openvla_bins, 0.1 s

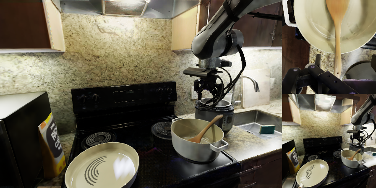R 328 40 687, 9 95 28, -43 -22 88, 85. Camera 534, -3 -97 -26

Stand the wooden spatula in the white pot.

done
